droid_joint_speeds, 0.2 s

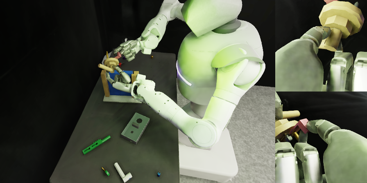R joints 101 -46 -17 114 25 -37 19, 496 15 372, 31 94 14, -74 15 66, 7, tips -45 -84 193, -44 -98 193, -29 -73 101, -9 -76 96, 11 -84 87. L joints 35 -39 45 104 1 -23 11, 533 68 316, 47 -67 57, 70 -10 -70, 17, tips -42 84 193, -44 112 194, -23 80 98, -2 81 92, 15 86 84. Camera 364 727 826, 4 -70 -72, -100 -5 0

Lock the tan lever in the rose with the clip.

[-0.02, 0.01, -0.01, -0.02, -0.04, 0.06, -0.01, 1.00, 0.000, 0.000, 0.000, 0.000, 0.000, 0.000, 0.000, 0.000, 0.000, 0.000, 0.000, 0.000, 0.000, 0.000, 0.000, 0.00, 0.00, 0.00, 0.00, 0.00, 0.00, 0.00, 1.00, 0.000, 0.000, 0.000, 0.000, 0.000, 0.000, 0.000, 0.000, 0.000, 0.000, 0.000, 0.000, 0.000, 0.000, 0.000]
